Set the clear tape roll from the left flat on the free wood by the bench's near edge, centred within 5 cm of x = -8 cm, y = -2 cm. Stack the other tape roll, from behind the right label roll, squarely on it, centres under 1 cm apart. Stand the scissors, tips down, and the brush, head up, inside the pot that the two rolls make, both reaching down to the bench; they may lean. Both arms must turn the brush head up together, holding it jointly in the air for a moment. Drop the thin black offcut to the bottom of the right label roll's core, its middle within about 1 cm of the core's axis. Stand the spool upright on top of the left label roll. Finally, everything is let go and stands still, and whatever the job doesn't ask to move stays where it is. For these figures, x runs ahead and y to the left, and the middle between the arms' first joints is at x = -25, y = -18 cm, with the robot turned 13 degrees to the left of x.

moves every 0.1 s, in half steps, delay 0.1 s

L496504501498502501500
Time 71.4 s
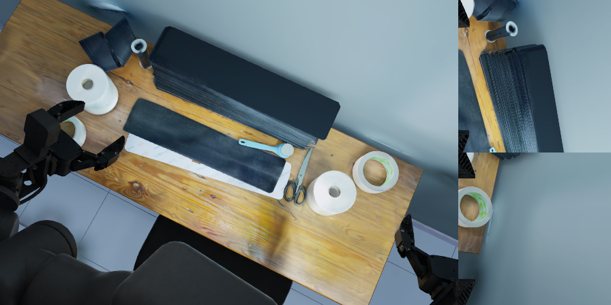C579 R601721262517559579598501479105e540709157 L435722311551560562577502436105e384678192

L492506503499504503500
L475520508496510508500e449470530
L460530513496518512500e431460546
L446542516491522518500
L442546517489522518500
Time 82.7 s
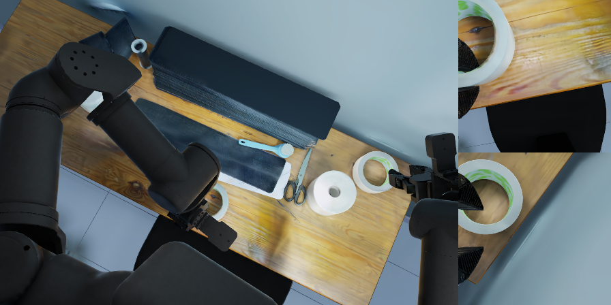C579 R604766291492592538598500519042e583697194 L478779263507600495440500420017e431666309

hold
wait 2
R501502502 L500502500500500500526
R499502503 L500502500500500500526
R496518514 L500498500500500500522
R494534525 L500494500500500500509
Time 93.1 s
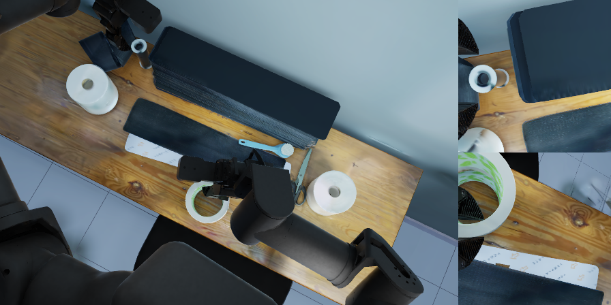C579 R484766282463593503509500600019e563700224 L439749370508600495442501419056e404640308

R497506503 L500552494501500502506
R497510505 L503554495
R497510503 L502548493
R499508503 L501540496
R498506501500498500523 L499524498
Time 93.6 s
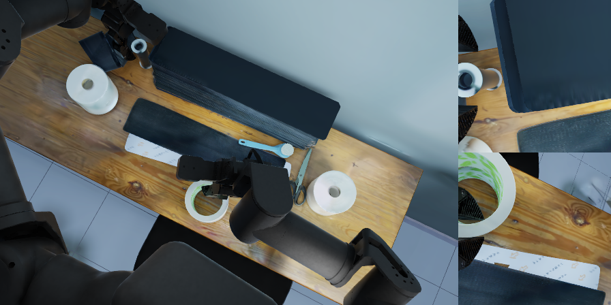C579 R484767283463593503509500600019e563700224 L440760369507600496441501419062e407646309

R500504500500498500523 L499514498
R500502500500500500521 L500506500500500500460
R503502501500500500508 L499504498500500500460
R503494501 L498502501500500500460
R503486501499502503500 L498500501498500501462
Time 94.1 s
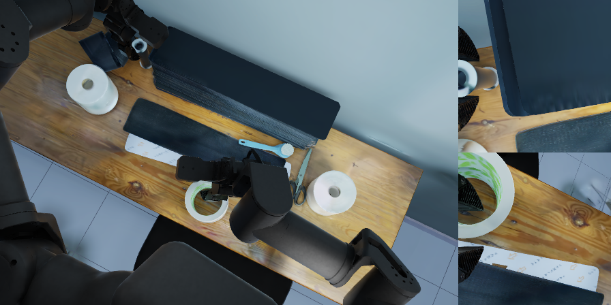C579 R483768282462593503508500600041e563700224 L440763369507600496441501419039e408648310

R503462503500502506500 L497494499498500501462
R506448504503502508500 L499488498500500500462
R504454507 L498488501
R504464505501500504500 L497468503
R503466503500500506500 L494448502
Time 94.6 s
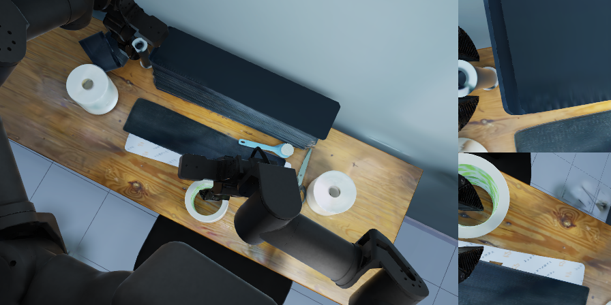C579 R483759282458591503508500600041e565699223 L441761368507600495441500419039e408646309

R506478504 L497454505
R504490505 L499476503
R503498503 L496488499
R503498503 L494488502
R503498503 L496488501
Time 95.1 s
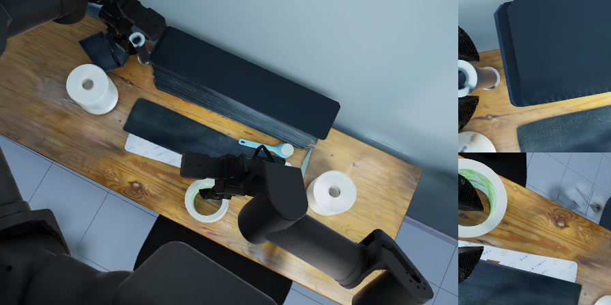C579 R483756282456590503508501600041e567699223 L441753368508600495441500419039e404642309

R503500503e505492509 L496490501
Re505492509 L496494501
R503500503 L494496502
L496498501
L496498501
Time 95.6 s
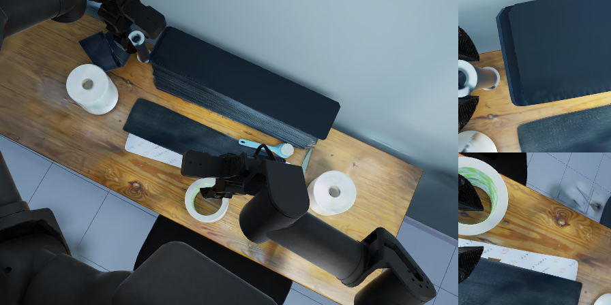C579 R483755283456590503508500600041e567698224 L441752369508600495441501419039e404641308

L496500501
L496500501
hold
hold
hold
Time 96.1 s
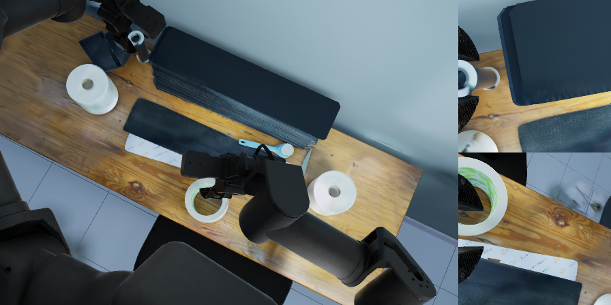C579 R483756283456590503508500600041e568698223 L440752369507600495441500419039e403641308

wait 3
R506498498506500500500 L499496498
R512496498511500501500 L497494497
R525492492521500506500 L488472489
R535488491532500508500 L479452482
R542490486533504510500 L475440477
R539492483529504511500 L473438471
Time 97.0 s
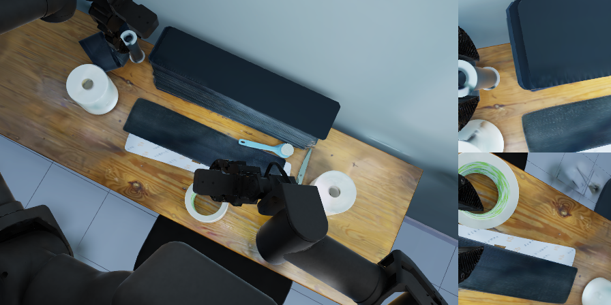C579 R489753283453586521509481598041e575698212 L436746366506600495441499419039e398637305

R529496486520504508500 L480456479
R532498489521508512500 L478462478
R540494493527512518500 L467460469
R553506487524518522500 L456460464
R549508490520522523500 L458464463
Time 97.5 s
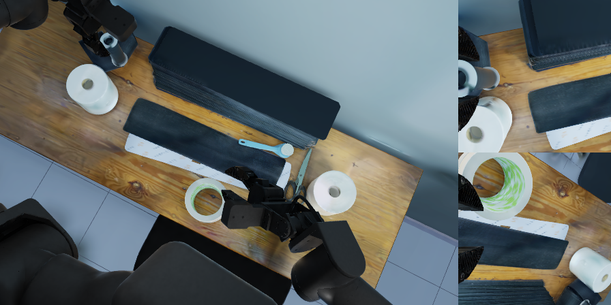C579 R498751282445571545521460589041e585695189 L427735358506600495441499419039e384634296

R547516491515524525500 L455474460
R544518494511524526500 L455480460501502497490
R543520496506526525500 L461488465
R539520497504528526500 L469492470
R535520499501528527500 L473498475
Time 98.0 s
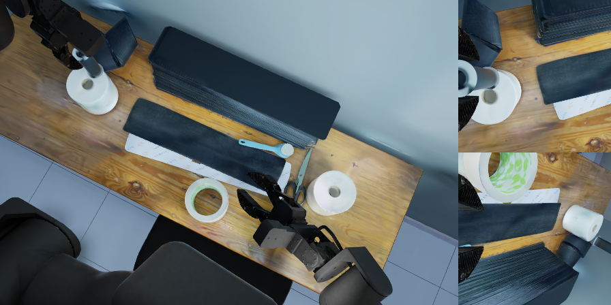C579 R508753282443550565550457576041e587691172 L415731348506600495441499419039e369642281

R534522499498528526500 L479502482
R531518504498530526500 L485508486
R525516504496530527500e470518472 L490512489
R525516506496530525500e466520473 L493514492
R524516509496530525500 L496516493
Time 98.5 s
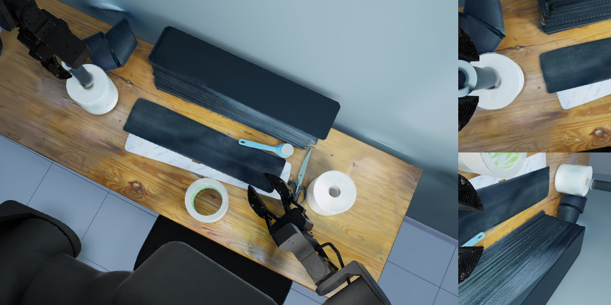C579 R515757284452538579576474559041e582693165 L409733344507600495441500419039e365649274

R524516509494530525500 L499514496
R522516510492530526500 L497514497
R523514511493532523500 L499512498
R521512514492532521500 L500510500
R521512514490532520505 L500506500
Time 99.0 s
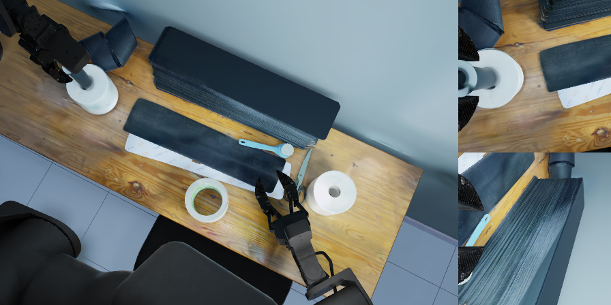C579 R522760287470534589594498533041e573698162 L408736343507600495441500419039e365650273

R523514518489532518505
R521512518489534518500
R521512520487534517500
R522514522486534515500
R523512526487532513500e444528504
